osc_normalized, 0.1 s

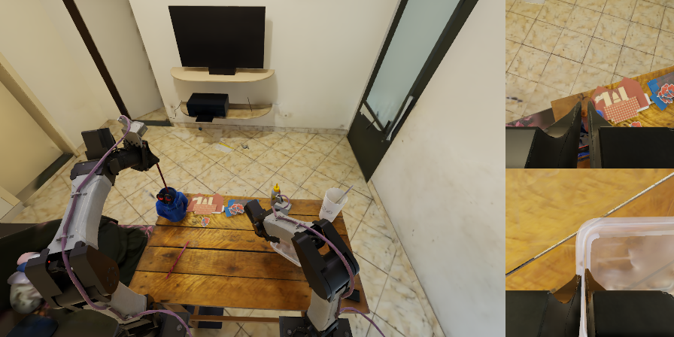R 314 -152 39, 47 -43 -77, -53 -84 14, 2. L 446 309 334, 86 -31 -40, -33 -94 2, 6. Camera -88 -64 832, 70 2 -71, 3 -100 0

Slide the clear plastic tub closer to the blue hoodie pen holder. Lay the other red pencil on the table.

[0.002, 0.002, 0.000, -0.003, -0.003, -0.003, 1.00, 0.001, -0.001, -0.003, 0.000, 0.000, 0.000, 1.00]
